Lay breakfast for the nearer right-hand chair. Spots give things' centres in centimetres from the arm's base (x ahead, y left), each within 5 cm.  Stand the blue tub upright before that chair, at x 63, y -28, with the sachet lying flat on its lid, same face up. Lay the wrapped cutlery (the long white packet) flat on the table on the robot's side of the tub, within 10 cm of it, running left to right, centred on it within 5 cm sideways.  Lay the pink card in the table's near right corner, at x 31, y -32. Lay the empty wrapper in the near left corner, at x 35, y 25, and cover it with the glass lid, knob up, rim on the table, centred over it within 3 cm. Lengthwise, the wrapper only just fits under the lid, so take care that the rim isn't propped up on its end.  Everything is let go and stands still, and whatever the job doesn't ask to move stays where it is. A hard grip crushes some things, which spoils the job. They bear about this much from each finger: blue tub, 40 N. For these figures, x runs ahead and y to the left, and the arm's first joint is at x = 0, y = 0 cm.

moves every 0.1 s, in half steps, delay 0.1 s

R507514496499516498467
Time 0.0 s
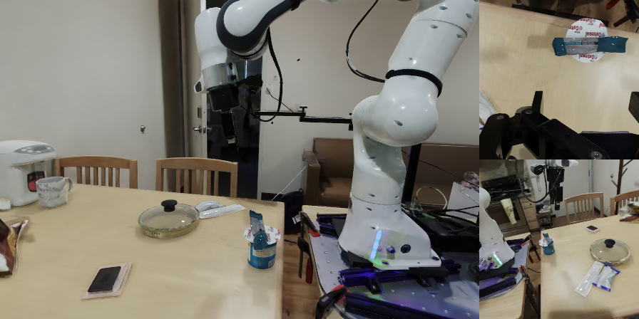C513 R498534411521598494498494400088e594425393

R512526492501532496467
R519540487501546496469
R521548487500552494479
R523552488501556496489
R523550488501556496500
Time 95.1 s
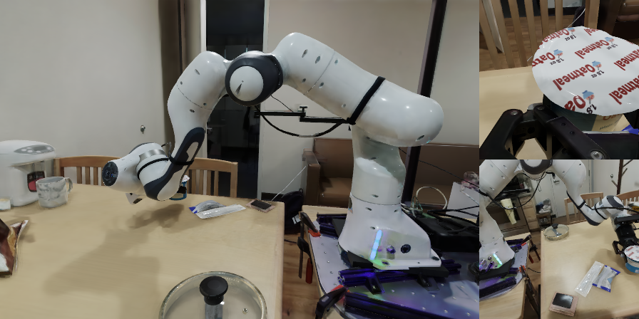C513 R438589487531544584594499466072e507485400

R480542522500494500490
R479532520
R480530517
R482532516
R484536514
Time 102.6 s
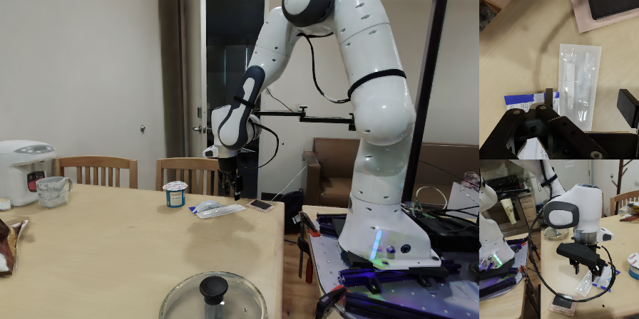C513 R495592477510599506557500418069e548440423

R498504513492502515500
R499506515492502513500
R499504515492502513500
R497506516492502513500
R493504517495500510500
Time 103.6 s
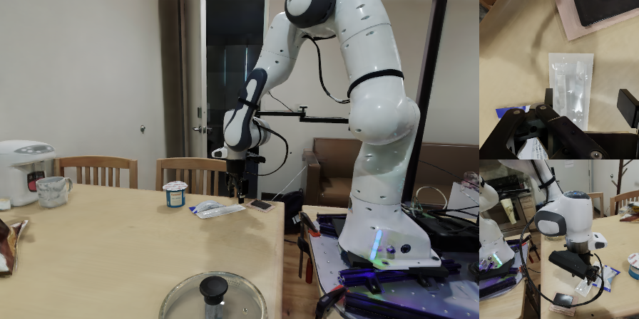C513 R498595476502600501552500415069e550440426

R487498517
R487498517
R489500512
R491504505
R496506499
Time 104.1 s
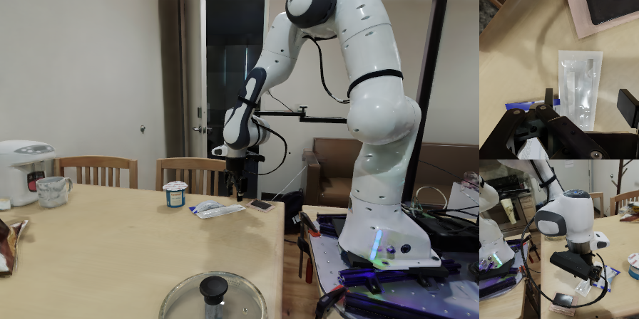C513 R496594479499600501553501416069e551441427

R499508498
R501506497
R504504499
hold
hold
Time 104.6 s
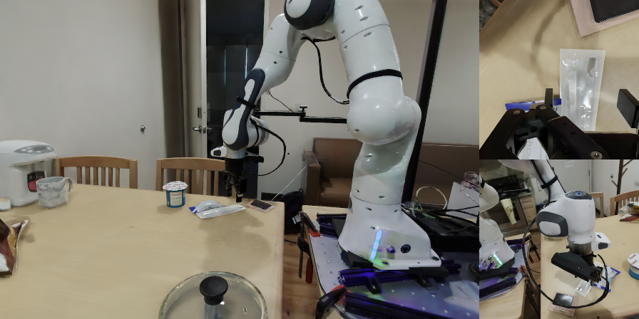C513 R496595478500600500554500416069e550441427

hold
hold
R504506499
R504514501
R504528501
R504538501
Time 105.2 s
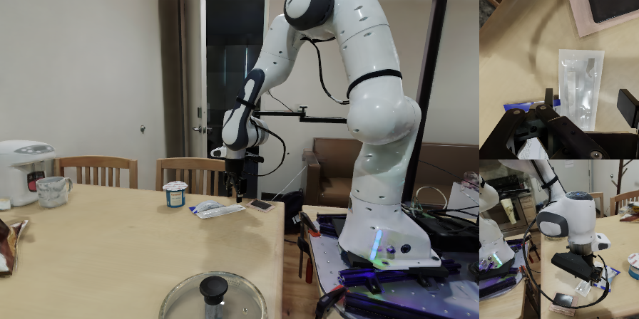C513 R496595478500600500554499416069e550442428

R501540504
R498538507
R495534510505502503500
R496528512506502504500
R496522512506502504500
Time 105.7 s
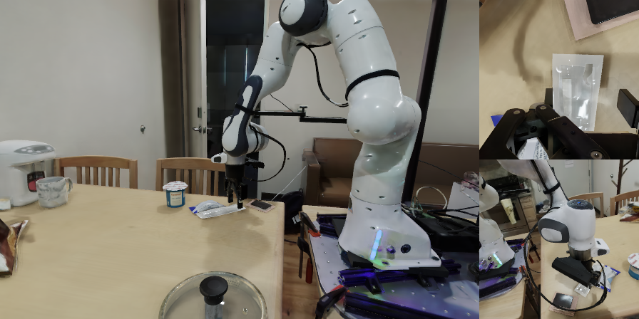C513 R497602477502600498554497416069e547445431

R495520510506502504500
R495520510505502503500
R495518510
R495516510505502503500
R495512510505502503500
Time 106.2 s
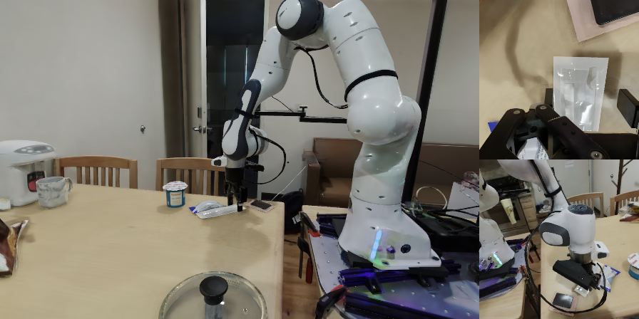C513 R497604477502600498553497416069e546447432

R495508510506502504500
R497506509506502504500
R497506509506502504500
R499504509505502503500
R500504506
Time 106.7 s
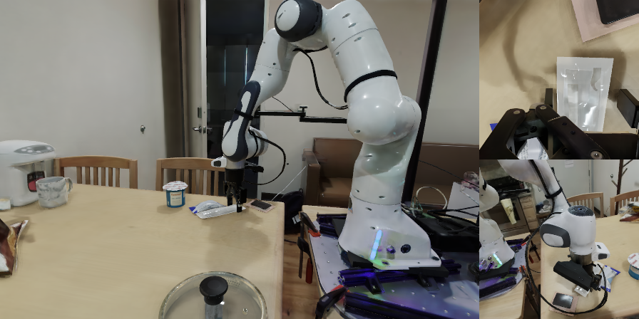C513 R497605478500600499553499415069e545447433

hold
hold
hold
R501500496
R501498496
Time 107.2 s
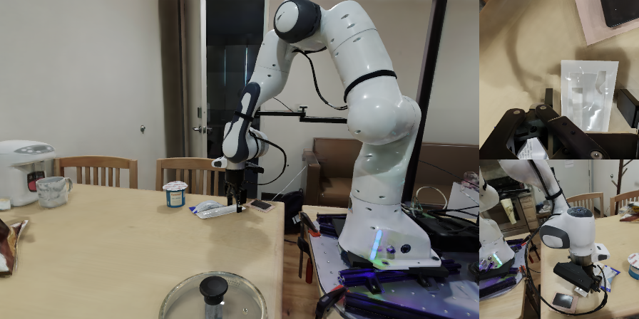C513 R496606479500600500553500415069e545448433

R501498497
R504498499
R504498499
R504498499
hold
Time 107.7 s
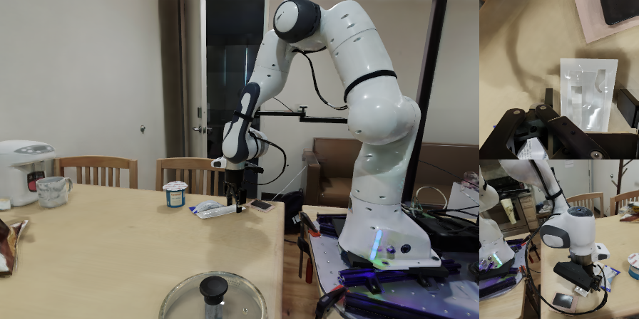C513 R496606479500600500553500415069e545448433

hold
hold
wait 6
R502498499500500500460
R502498499500500500460
R502498499500500500460
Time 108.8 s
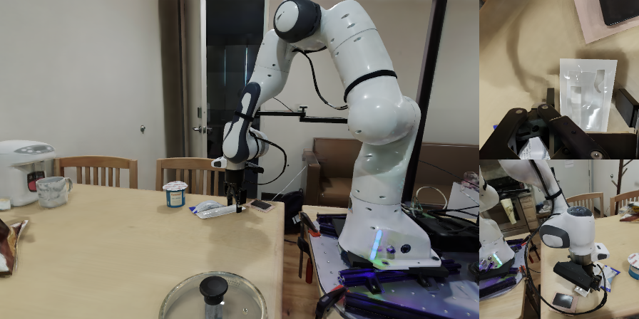C513 R496605479500600501553501415056e545447432

R503498497500500500460
R499500498500500500460
R500500500500500500460
R500500500500500500460
hold
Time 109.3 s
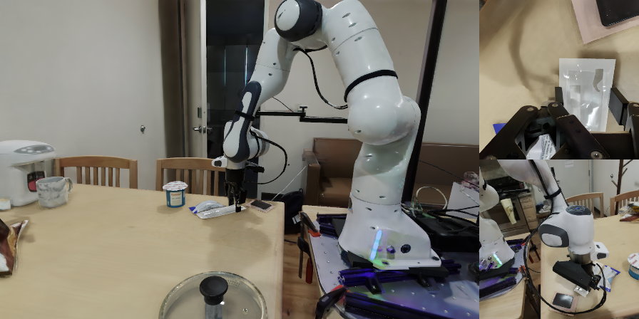C513 R497605478500600501553501415051e546446432

R503494491
R504490482
R508482468
R508476461
R505474465
R502480468
R502488474
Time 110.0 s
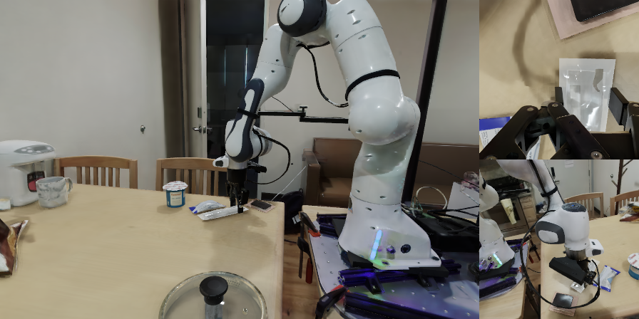C513 R499603472501600500553500415051e547444429

R501496477
R500500481
R497500486
R496502493
R494506496
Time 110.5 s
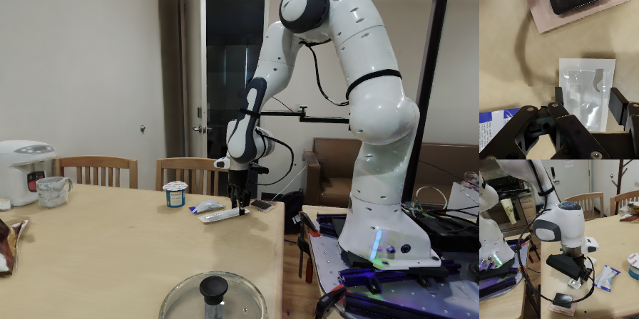C513 R500603468501600500553500415051e547443427

R495508497
R494508500
R492506503
R491506505
R489506506
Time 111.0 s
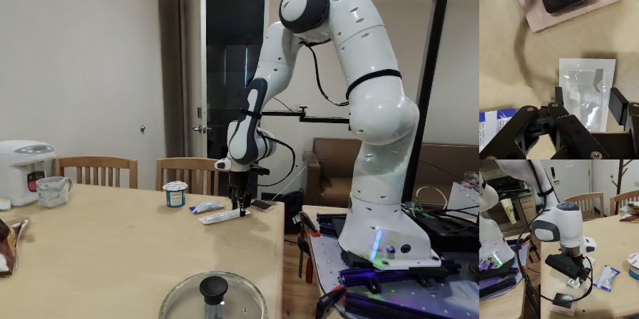C513 R501604467500600500553500415051e547443427

R489506506
R491506505
R491506505
R494506506
R496506506
R496504506
R496502506
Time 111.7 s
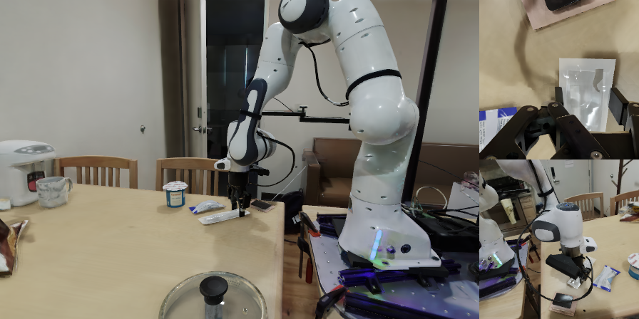C513 R500604467500600501553501415051e546444427

R495502504
R497500503
hold
hold
hold
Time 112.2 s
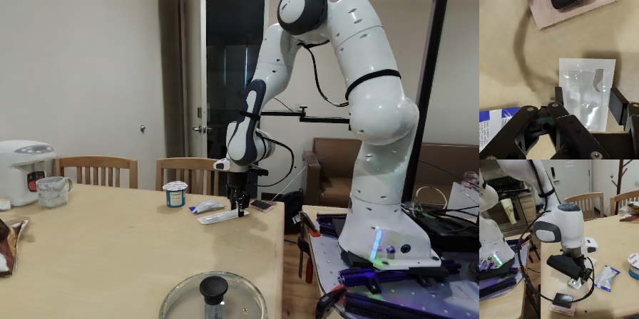C513 R499605468500600501553501415051e546444428

hold
R501498497497500499520
R501498497497500499520
R502498499497500499520
R501498497497500499513
hold
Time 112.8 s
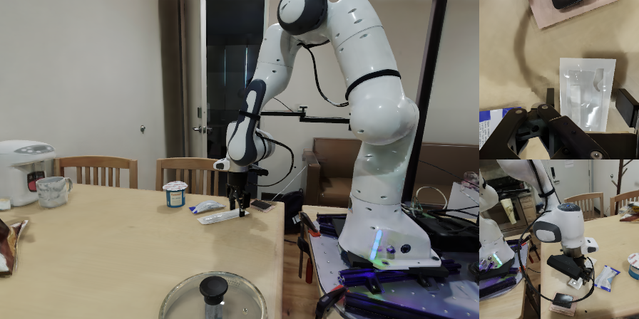C513 R499605468500600501553501415071e546444428

hold
hold
hold
hold
hold
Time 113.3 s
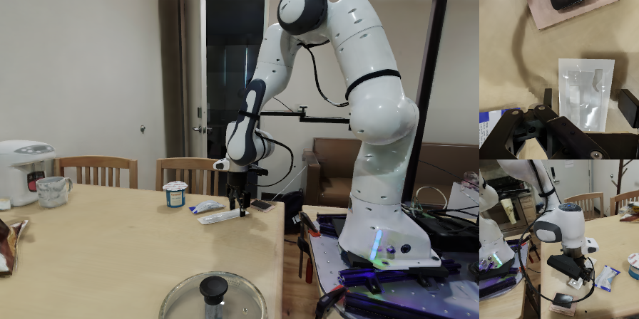C513 R500605468501600500553500415071e546444428

R492468503
R485436505
R463424515
R443420519
R431434521
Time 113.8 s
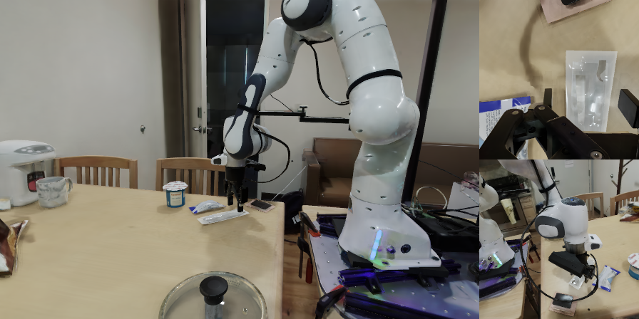C513 R495597470501600500553499415071e548442426

R425454523
R419474523500504500518
R417486524500506500518
R418498521500504500515
R436508515500504500506
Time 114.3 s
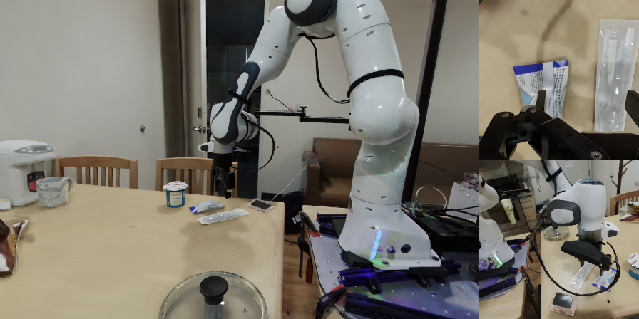C513 R482589475500600500553500415088e548441425

R445518512
R454522509
R458522508
R462522506
R466520505
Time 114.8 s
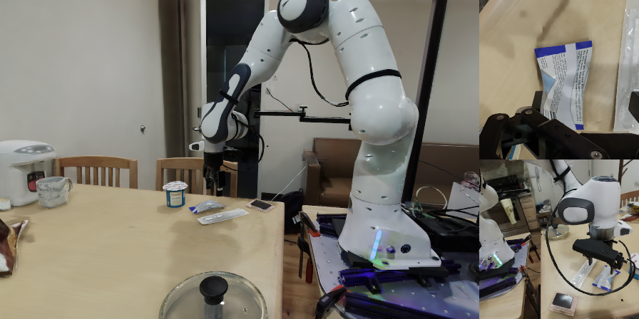C513 R475590478500600500553500415088e544444427

R468518504
R470518504
R472516503
R473516503
R479516501
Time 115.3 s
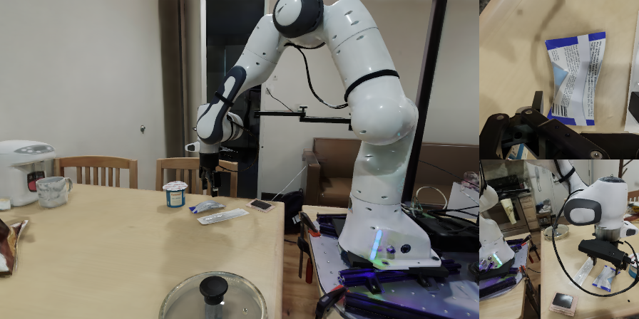C513 R471591479499600500553500415088e542447428

R485514499
R490514495
R492512494
R492512494
R492510494
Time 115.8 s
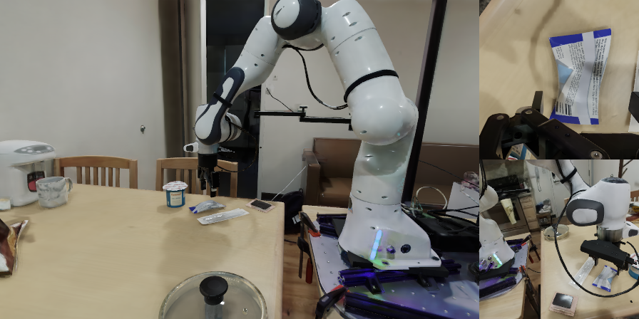C513 R470591479500600500552500415088e541448428

R492510496
R496508499
R499504504
R502502506
R502498506
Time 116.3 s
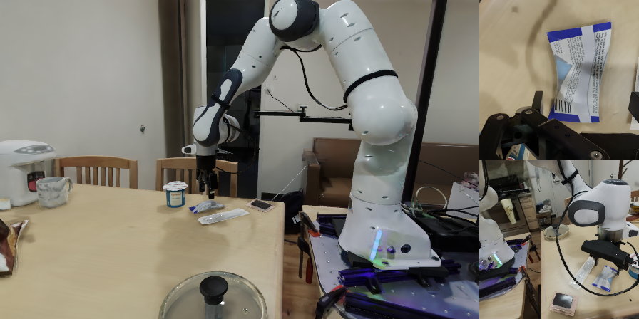C513 R469593479500600500552500414088e540449428

hold
hold
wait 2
R502518499
R504534499
R504546501
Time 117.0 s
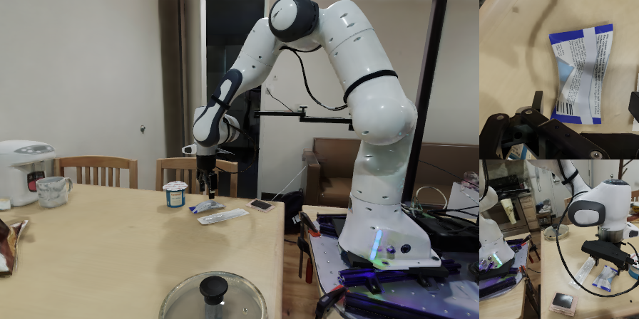C513 R469594479501600500551500414088e539449429

R501542502
R496540506
R494534506
R492530507
R492526507
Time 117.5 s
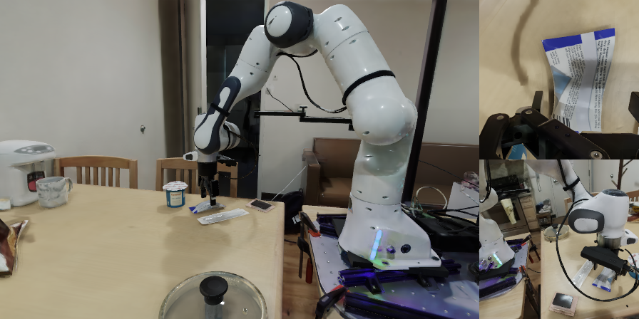C513 R470600478501600499551498414088e537452430

R492526507
R492524507
R494526506
R494522506
R494516506
